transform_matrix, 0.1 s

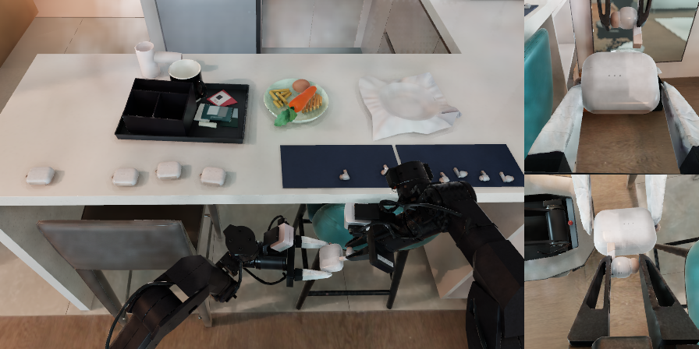R 338 -170 84, 3 58 -81, 100 -9 -3, 23. L 345 -126 36, -4 -100 6, -100 4 1, 60. Camera 1 2 749, 62 1 -79, 4 -100 1
right matrix: 0.087 0.996 0.032 0.338 0.808 -0.089 0.582 -0.170 0.582 -0.025 -0.813 0.084; gripper: 0.023
left matrix: 0.016 -0.999 -0.035 0.345 0.056 0.036 -0.998 -0.126 0.998 0.014 0.056 0.036; gripper: 0.060

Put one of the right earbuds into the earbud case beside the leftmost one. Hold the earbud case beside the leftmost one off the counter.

right matrix: 0.078 0.996 0.033 0.337 0.806 -0.083 0.586 -0.168 0.587 -0.019 -0.809 0.087; gripper: 0.000
left matrix: 0.019 -0.998 -0.056 0.340 0.051 0.057 -0.997 -0.132 0.998 0.016 0.052 0.035; gripper: 0.019
